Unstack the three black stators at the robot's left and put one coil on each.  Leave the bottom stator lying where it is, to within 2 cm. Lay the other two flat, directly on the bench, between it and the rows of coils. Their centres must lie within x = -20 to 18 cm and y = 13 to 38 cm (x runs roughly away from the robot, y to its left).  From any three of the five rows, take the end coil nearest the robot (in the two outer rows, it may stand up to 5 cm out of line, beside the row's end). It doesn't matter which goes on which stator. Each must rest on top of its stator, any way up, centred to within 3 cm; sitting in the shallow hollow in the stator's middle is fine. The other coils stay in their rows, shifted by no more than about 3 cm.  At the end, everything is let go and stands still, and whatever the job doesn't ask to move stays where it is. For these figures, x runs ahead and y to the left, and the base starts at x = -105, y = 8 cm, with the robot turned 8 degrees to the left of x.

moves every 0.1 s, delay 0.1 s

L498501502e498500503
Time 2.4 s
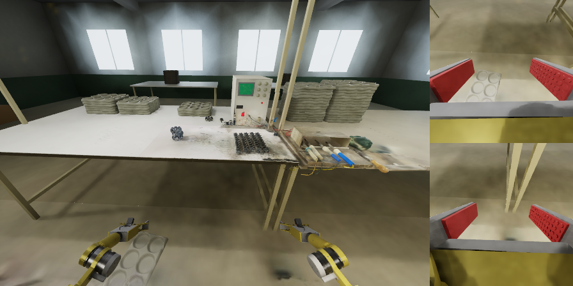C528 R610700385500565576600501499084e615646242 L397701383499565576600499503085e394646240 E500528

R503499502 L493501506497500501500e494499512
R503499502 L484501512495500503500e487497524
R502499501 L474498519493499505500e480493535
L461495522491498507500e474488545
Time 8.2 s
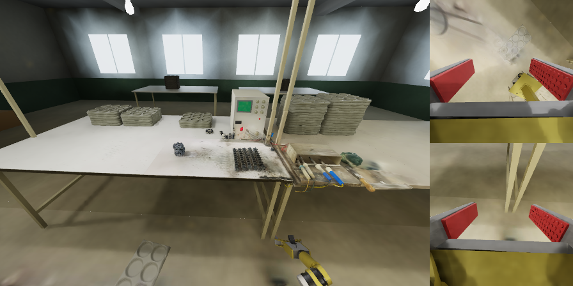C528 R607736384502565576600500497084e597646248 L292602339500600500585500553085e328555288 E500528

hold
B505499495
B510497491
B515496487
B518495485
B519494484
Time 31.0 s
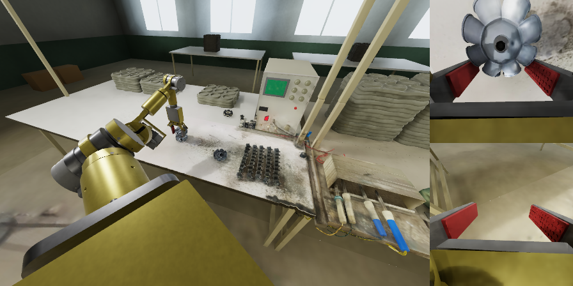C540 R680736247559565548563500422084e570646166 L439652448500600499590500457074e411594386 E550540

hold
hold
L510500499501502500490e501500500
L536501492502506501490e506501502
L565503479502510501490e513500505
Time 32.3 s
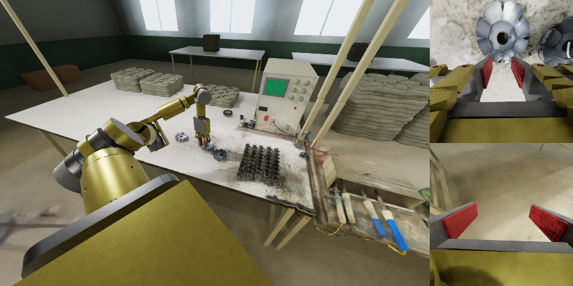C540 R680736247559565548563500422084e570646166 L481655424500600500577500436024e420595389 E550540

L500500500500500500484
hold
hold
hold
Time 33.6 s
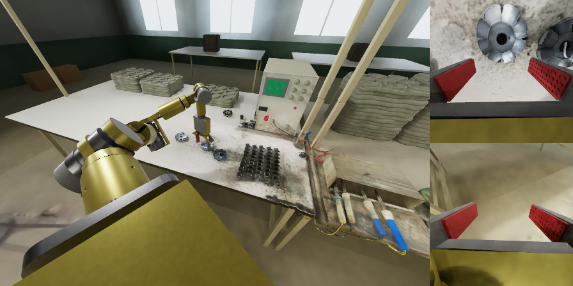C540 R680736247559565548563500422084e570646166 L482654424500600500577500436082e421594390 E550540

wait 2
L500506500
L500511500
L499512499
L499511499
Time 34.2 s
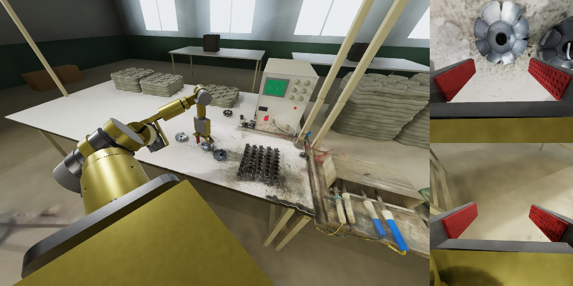C540 R680736247559565548563500422084e570646166 L482657424501600500577500436082e420595389 E550540

L500510500
L500509500
L500508500
L499505500
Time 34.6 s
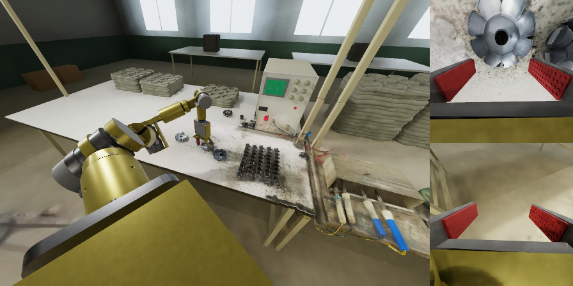C540 R680736247559565548563500422084e570646166 L482661424501600500577500436082e420597388 E550540

L501504501
L502504502
L502504503
L503502503
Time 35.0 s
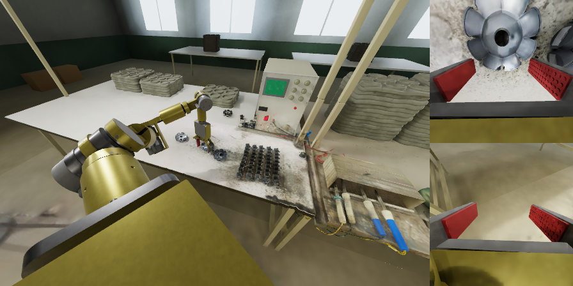C540 R680736247559565548563500422084e570646166 L482663424500600500577500436082e420598388 E550540

L504501503
L503500503
L502500503
L502500503
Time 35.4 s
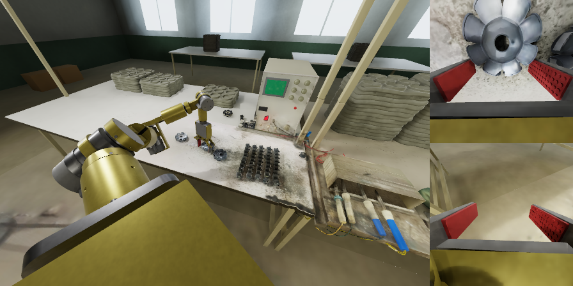C540 R680736247559565548563500422084e570646166 L483664426500600500577500436082e422597388 E550540

L501499501500500500460
L501499500500500500460
L501500500500500500460
L501500499500500500460
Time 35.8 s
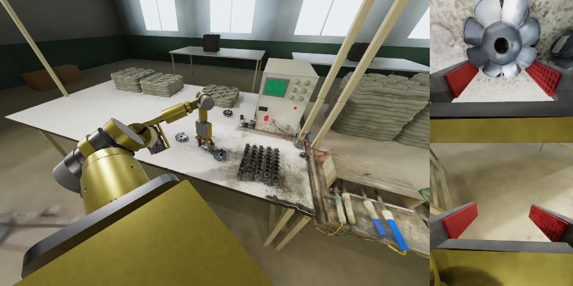C540 R680736247559565548563500422084e570646166 L483664426500600500577500436075e422597389 E550540

L500498499500500500460
L499493499
L497488497
L498491498
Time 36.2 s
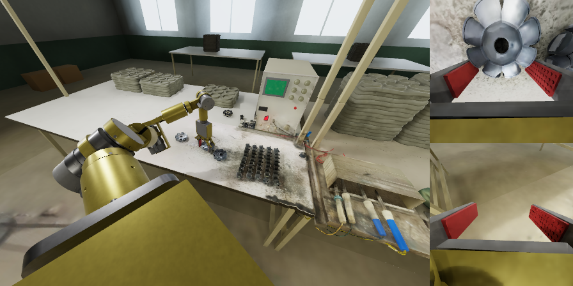C540 R680736247559565548563500422084e570646166 L483662425500600499577500436075e422597389 E550540

L500497500
L500499500
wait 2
L497502498
L495504496
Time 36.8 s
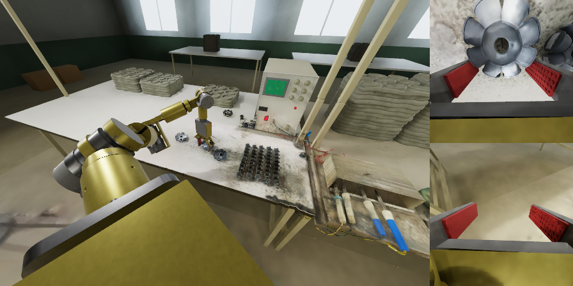C540 R680736247559565548563500422084e570646166 L483661425500600500577500436075e422597389 E550540

L496506497
L499506499
L500505500
L500504500
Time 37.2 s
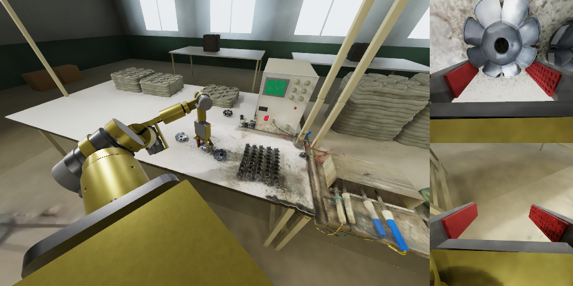C540 R680736247559565548563500422084e570646166 L482663424500600500577500436075e420598388 E550540

L500502500501500500514
L500500500501500500509
L500499500500500500508
L500499500500500500506
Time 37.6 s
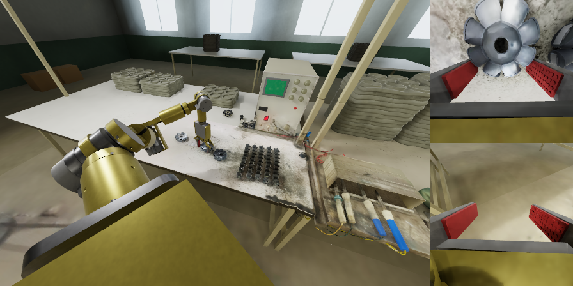C540 R680736247559565548563500422084e570646166 L482664424500600500577500436078e420598388 E550540

hold
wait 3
L499494499
L498488498
L498486498
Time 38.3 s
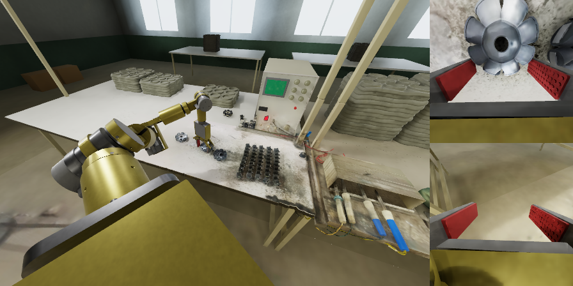C540 R680736247559565548563500422084e570646166 L482662423500600500577500436081e420598388 E550540

L498486498
L499490499
L498490499
L498487498
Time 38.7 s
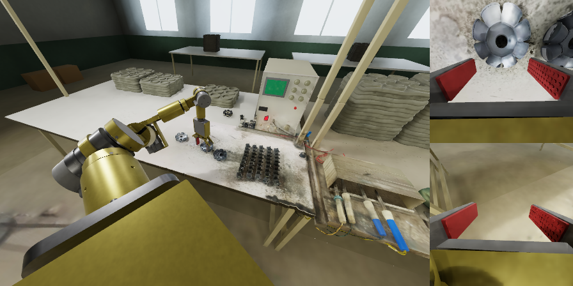C540 R680736247559565548563500422084e570646166 L481658423500600500577500436081e419596389 E550540

L498486498
L498486498
L499490498
L500495499
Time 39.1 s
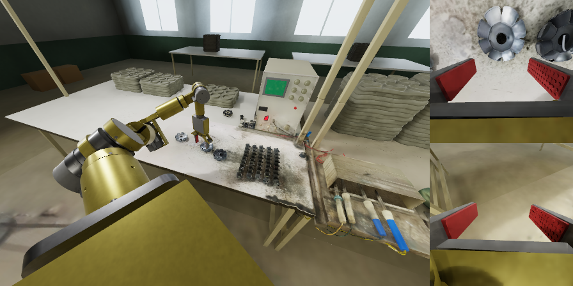C540 R680736247559565548563500422084e570646166 L480652422500600500577500436081e419594389 E550540

hold
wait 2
L501500500e501499500
L505501497499498500500e503500501
L511502493499496500500e507501501
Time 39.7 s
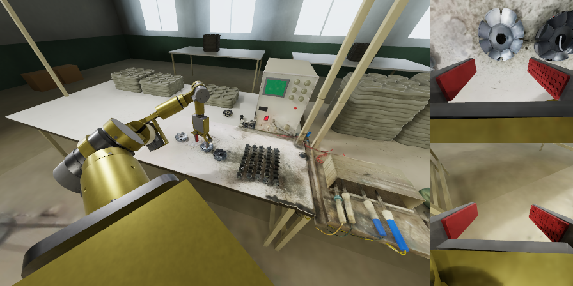C540 R680736247559565548563500422084e570646166 L480651421500600500577500437081e420594390 E550540

L516503488499494499500e509502501
L520503485498493499500e512502501
L524503482498492500500e516502502
L528502479498490500500e519501502
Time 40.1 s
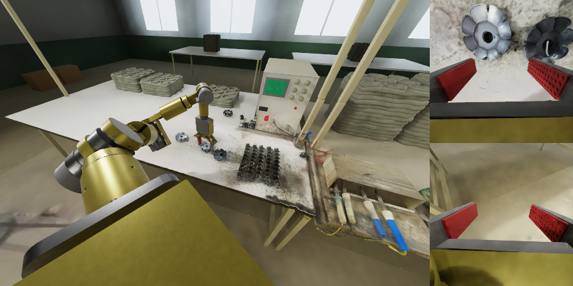C540 R680736247559565548563500422084e570646166 L487653416501600498584498445081e424594390 E550540

L530502476498490500500e520501502
L532501473499489500500e522501502
L533500471499488500500e524500501
L533499470499489500500e525499501
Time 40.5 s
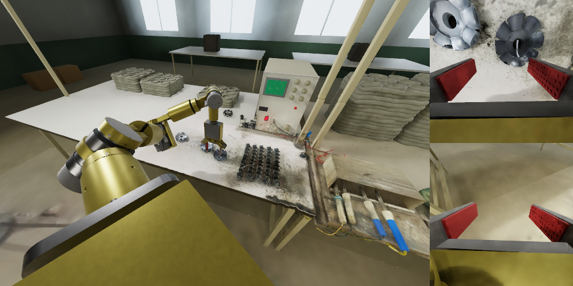C540 R680736247559565548563500422084e570646166 L500654405501600496592498461081e433595391 E550540

L533498469499489500500e526498501
L532497468500488500500e527497500
L530496468500488501500e527496499
L527495469500489501500e527494499
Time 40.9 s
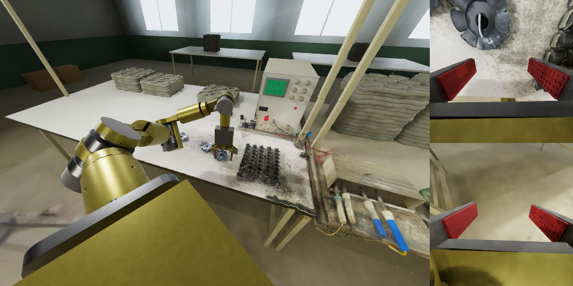C540 R680736247559565548563500422084e570646166 L513653392501600495598498480081e443594391 E550540

L525494470501489501500e526493499
L523494471502490501500e525493498
L520495473502491500500e523493497
L517495476501492500500e520493497
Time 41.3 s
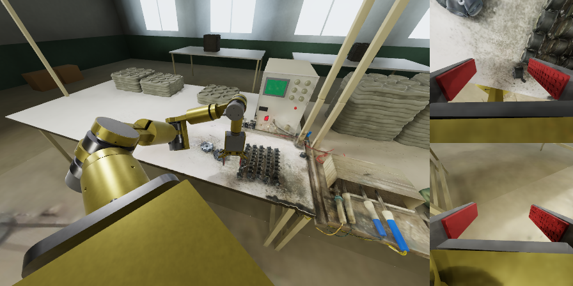C540 R680736247559565548563500422084e570646166 L524651379500600497600500498081e454591390 E550540

L514495479501493500500e519493497
L512495482502493500500e516493497
L509496485502495500500e514494497
L507497490501497500500e510496498
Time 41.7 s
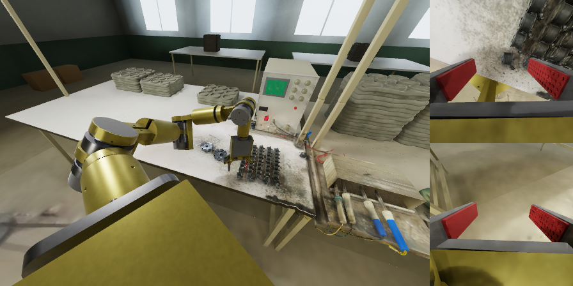C540 R680736247559565548563500422084e570646166 L529650371500600499600500509081e461589389 E550540

L504499494e506497499
L501499498e503498499
hold
hold
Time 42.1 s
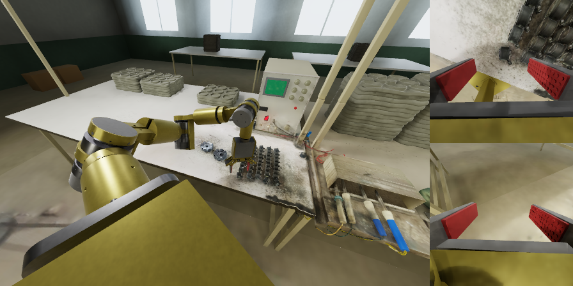C540 R680736247559565548563500422084e570646166 L530649369500600500599500511081e463588389 E550540

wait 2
L502505501500503500474
L504511504501507500474
L503507503501505500480
L500502500500501501486e504509495
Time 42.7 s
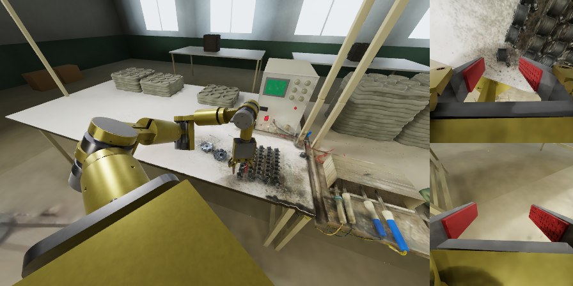C540 R680736247559565548563500422084e570646166 L532651370501600500600499506052e463589389 E550540

L500500500500500500495e503509495
L501500499499500500494
hold
hold
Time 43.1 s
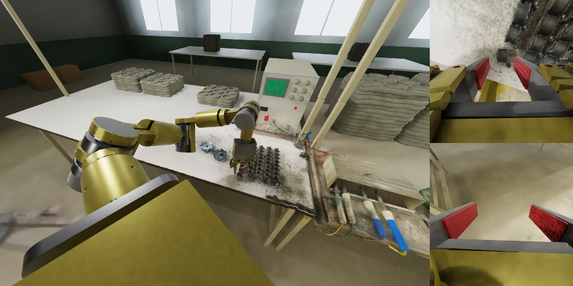C540 R680736247559565548563500422084e570646166 L532652370500600500600500505042e464591388 E550540

hold
hold
L500506500
L500512500
L500514500
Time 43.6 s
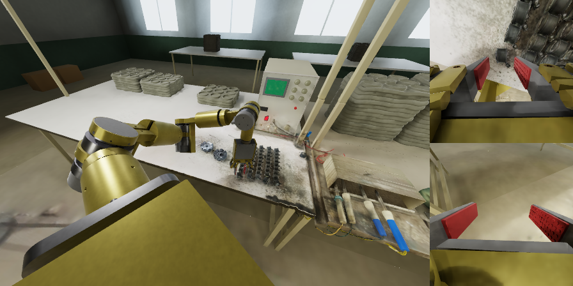C540 R680736247559565548563500422084e570646166 L532653370500600500600500505042e464592387 E550540

L499514500e498516493
L499511500e499516493
L500508498
L500506500
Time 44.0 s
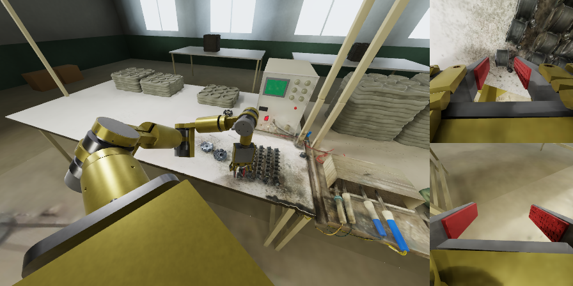C540 R680736247559565548563500422084e570646166 L532658370500600500600500505042e464597385 E550540

L500503500501500500460
L500501500501500500460
L500500500500500500469
L500499500500500500475
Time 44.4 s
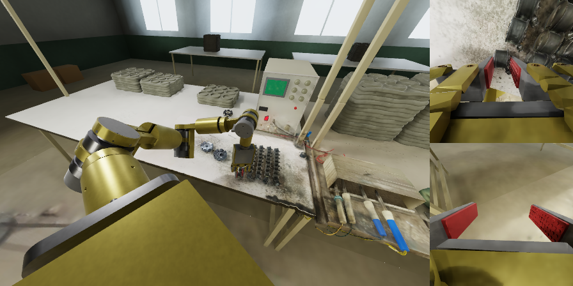C540 R680736247559565548563500422084e570646166 L532660370500600500600500505026e463597385 E550540

L500499500500500500475
L500500500500500500475
L499494500
L498488500
L499486500e503500498
L499485499e504500498
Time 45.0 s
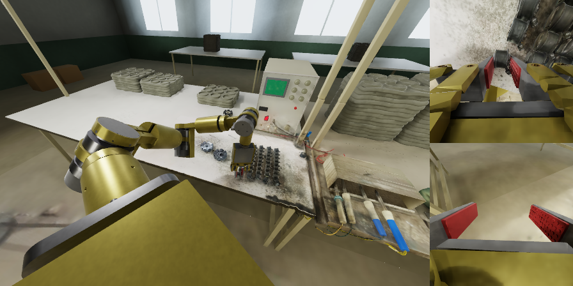C540 R680736247559565548563500422084e570646166 L531657370499600500600501505026e464597385 E550540

L499485498
L500489500
L500490500
L498487499
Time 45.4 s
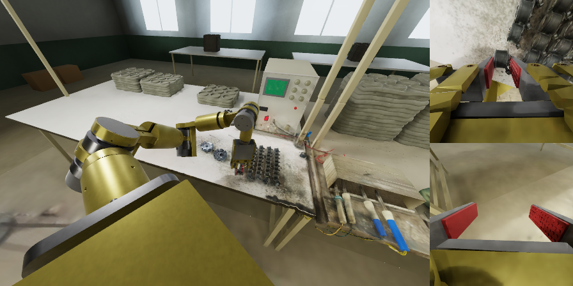C540 R680736247559565548563500422084e570646166 L530652369500600500600500505026e465596385 E550540

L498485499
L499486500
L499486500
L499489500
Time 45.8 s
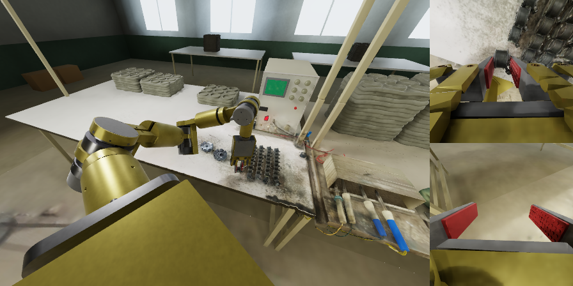C540 R680736247559565548563500422084e570646166 L530646369499600500600501505026e466593386 E550540

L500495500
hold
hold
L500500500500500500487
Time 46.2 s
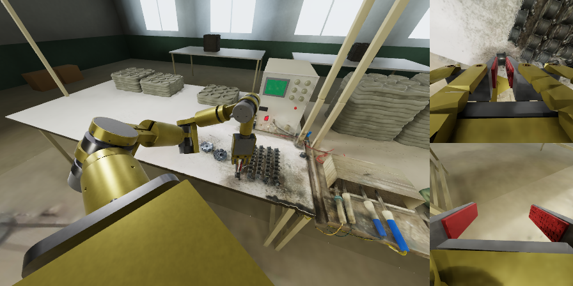C540 R680736247559565548563500422084e570646166 L529644369500600500600500505007e467592386 E550540

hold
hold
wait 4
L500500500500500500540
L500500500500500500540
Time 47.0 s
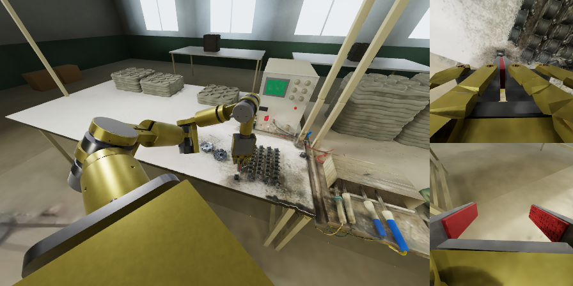C540 R680736247559565548563500422084e570646166 L529644369500600500600500505002e467592386 E550540

L500500500500500500540
L500500500500500500523
L500499500500500500509
hold
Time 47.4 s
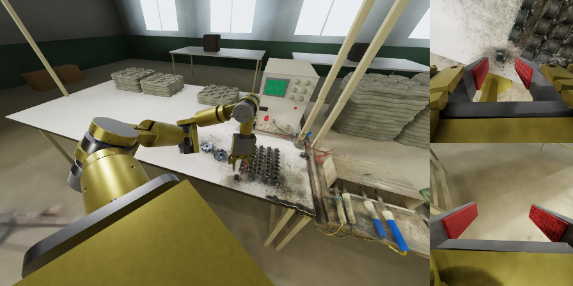C540 R680736247559565548563500422084e570646166 L529644369500600500600500505045e467592386 E550540

hold
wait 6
L499506500500503500500
L498512501500505500500
L497514501499506500500
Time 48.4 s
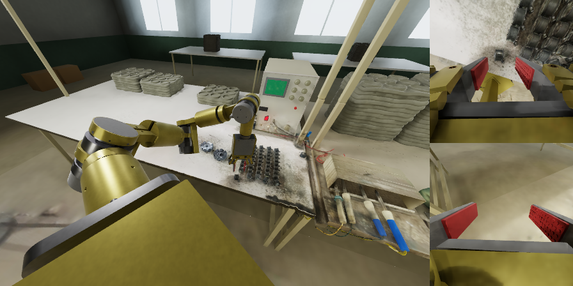C540 R680736247559565548563500422084e570646166 L530645369500600500600500502046e466593386 E550540

L497512501499505500500
L499512500
L500513500
L499514500
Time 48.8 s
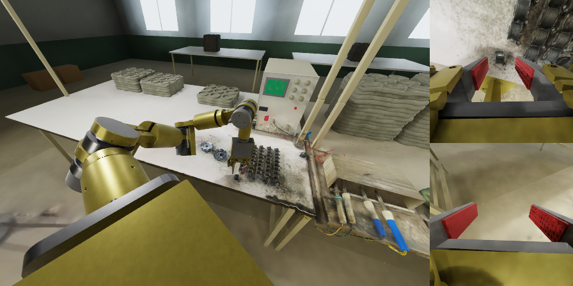C540 R680736247559565548563500422084e570646166 L529651369501600499600499496046e464595386 E550540

L499515500
L499515500
L499514500
L499514500
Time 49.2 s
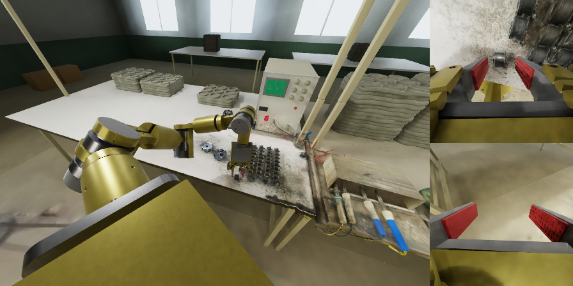C540 R680736247559565548563500422084e570646166 L529657369501600499600499496046e462598385 E550540

L500510500
L499507500
L499503500500500500460
L500501500500500500460
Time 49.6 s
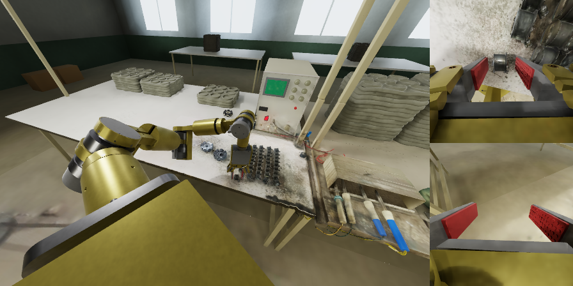C540 R680736247559565548563500422084e570646166 L529661369500600499600500496041e461600385 E550540

L500500500500500500464
L500500500500500500476
L500500500500500500476
L500500500500500500476
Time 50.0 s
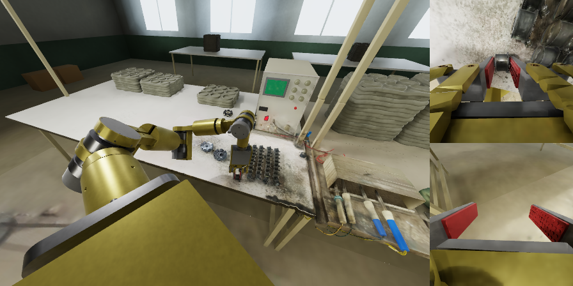C540 R680736247559565548563500422084e570646166 L529661369501600499600499496025e461600385 E550540

L499494500
L498488499
L498485499e504498499
L499485500e504498499
L500486499
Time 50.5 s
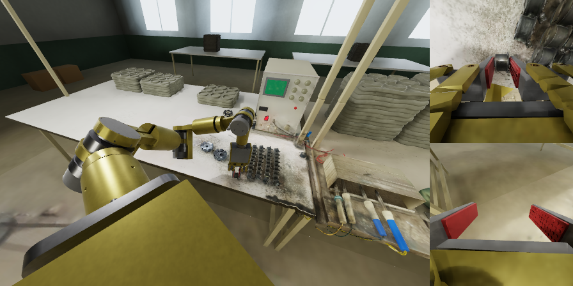C540 R680736247559565548563500422084e570646166 L528657369500600500600500496025e461599385 E550540

L499490500
L499489500
L499487499
L499486499
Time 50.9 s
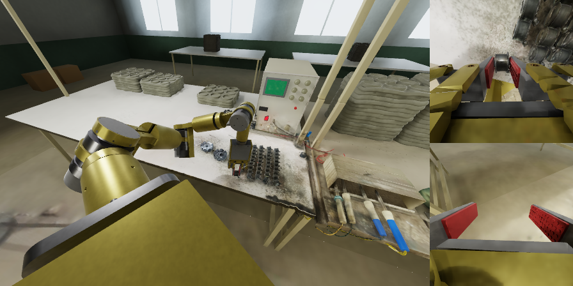C540 R680736247559565548563500422084e570646166 L527652369500600499600500496025e462597385 E550540

L499485500
L499485500
L499490500
L500496500
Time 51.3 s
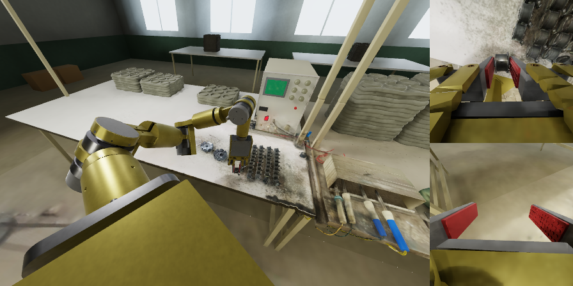C540 R680736247559565548563500422084e570646166 L527647369500600499600500496025e464595386 E550540

hold
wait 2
L499500505e498500501
L497500520500497500490e492500503
L492501541500494500490e484501505
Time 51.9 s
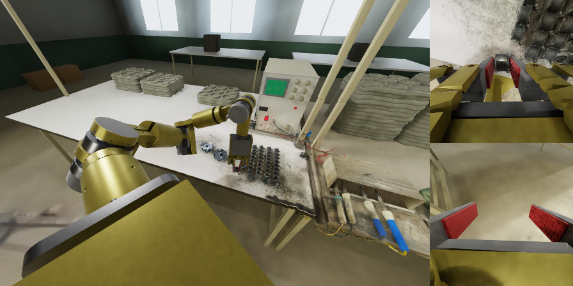C540 R680736247559565548563500422084e570646166 L527646370500600499600500497024e463594387 E550540

L484502560501491500490e476501507
L472503574501489500490e469501508
L458503584500488500490e464500508
L444502589500486500490e461498507
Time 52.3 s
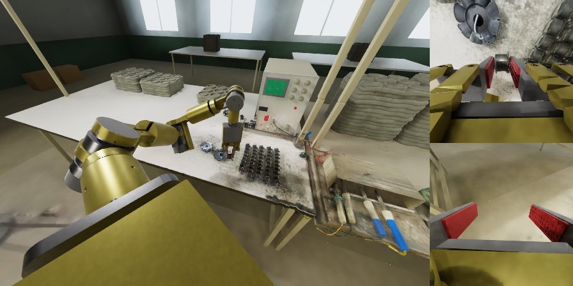C540 R680736247559565548563500422084e570646166 L518646398501600500600499509024e453594389 E550540

L429501589501486501490e459497505
L417500582500486501490e459495504
L409498572500487501490e460494502
L406497559500489500490e463493500
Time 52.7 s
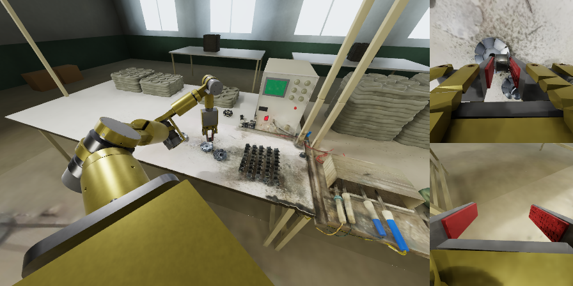C540 R680736247559565548563500422084e570646166 L487647434500600501596500527024e436593391 E550540

L410496545500490500490e466493499
L419495533499491500490e472492499
L433495522499493499490e477492498
L450496513500495499490e482495498
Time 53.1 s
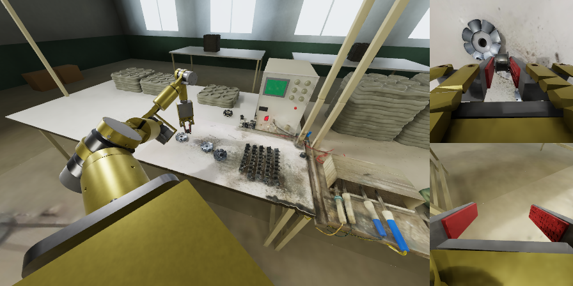C540 R680736247559565548563500422084e570646166 L451645452500600500592500539024e423590391 E550540

L470497507e490497498
L489499502e497498500
hold
hold
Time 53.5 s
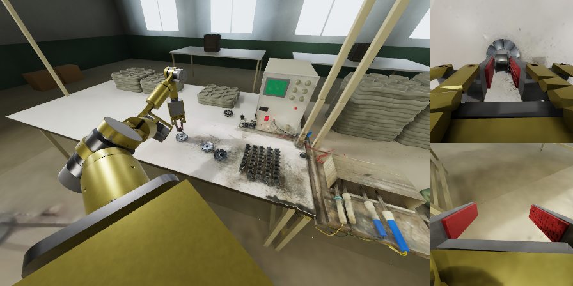C540 R680736247559565548563500422084e570646166 L440645454501600500591499542024e419589390 E550540

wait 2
L502505501
L503511501
L503511500
L501512500
